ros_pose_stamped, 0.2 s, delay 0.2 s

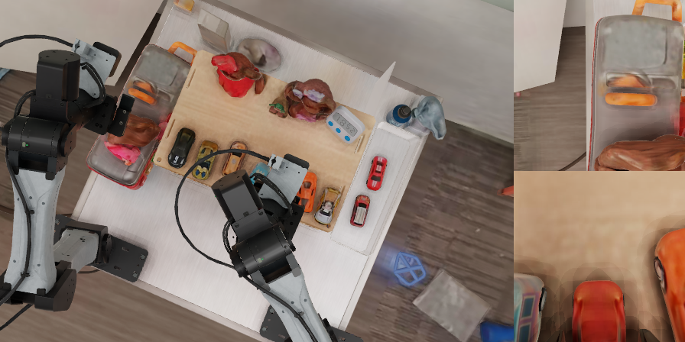R 230 -57 267, 46 -2 -89, -1 -100 2, 30. L 274 273 313, 46 -2 -89, -1 -100 1, 97. Camera 181 -43 1567, 5 2 -100, 38 -93 0
right_pose: {position: {x: 0.2303, y: -0.0567, z: 0.2674}, orientation: {x: 0.971, y: -0.001, z: 0.238, w: 0.009}}
right_gripper: {position: 0.0304}
left_pose: {position: {x: 0.2742, y: 0.2726, z: 0.3130}, orientation: {x: 0.971, y: -0.006, z: 0.239, w: 0.008}}
left_gripper: {position: 0.0970}

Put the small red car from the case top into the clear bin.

right_pose: {position: {x: 0.2303, y: -0.0592, z: 0.2950}, orientation: {x: 0.964, y: -0.007, z: 0.263, w: -0.023}}
right_gripper: {position: 0.0000}
left_gripper: {position: 0.0979}
